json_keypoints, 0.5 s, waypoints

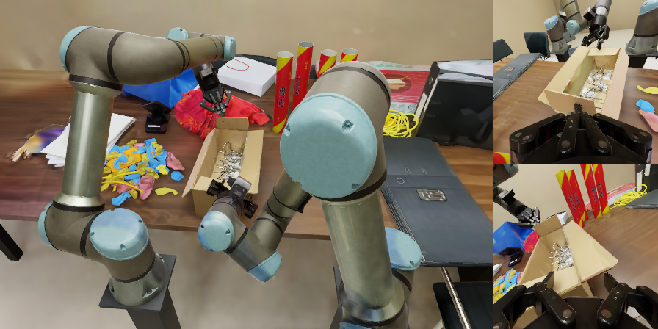R 242 63 115, 87 -4 -49, -26 -88 -39, 88. L 558 140 167, -62 -44 -66, -40 89 -22, 0. Camera -429 -25 822, 75 6 -66, 8 -100 0
{"right": {"points": [137.7, 68.0, 174.0, 256.1, 110.9, 136.3, 228.3, 15.8, 94.3]}, "left": {"points": [631.6, 192.2, 246.0, 553.7, 148.9, 165.1, 561.6, 131.0, 169.4]}}

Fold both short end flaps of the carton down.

{"right": {"points": [140.2, 66.7, 178.5, 256.2, 112.7, 137.0, 233.7, 13.1, 103.1]}, "left": {"points": [610.2, 190.6, 240.8, 533.8, 148.4, 157.8, 541.8, 130.2, 162.2]}}
